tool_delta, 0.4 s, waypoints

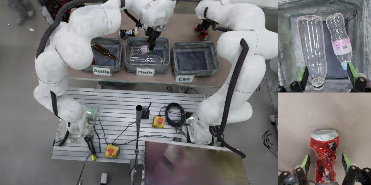R 469 974 815, 0 100 0, 84 0 55, 73. L 71 885 621, -22 97 -12, 4 14 99, 82. Camera 1004, 1 94 33, 100 -1 0

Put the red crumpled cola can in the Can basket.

R501500507500501500457 L568593490503499496490
